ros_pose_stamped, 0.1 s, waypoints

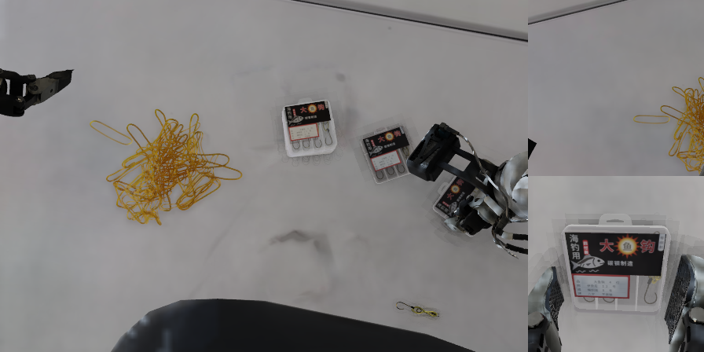R 423 -236 13, 6 20 -98, 89 -46 -4, 76. L 458 340 233, 80 -24 -55, -28 -96 0, 120. Camera 175 6 1032, 23 4 -97, 17 -98 0
right_pose: {position: {x: 0.4228, y: -0.2358, z: 0.0128}, orientation: {x: -0.851, y: -0.515, z: -0.076, w: 0.073}}
right_gripper: {position: 0.0759}
left_pose: {position: {x: 0.4581, y: 0.3399, z: 0.2331}, orientation: {x: 0.873, y: -0.125, z: 0.467, w: 0.068}}
left_gripper: {position: 0.1202}

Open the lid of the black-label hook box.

right_pose: {position: {x: 0.4224, y: -0.2341, z: 0.0128}, orientation: {x: -0.849, y: -0.519, z: -0.075, w: 0.072}}
right_gripper: {position: 0.0617}
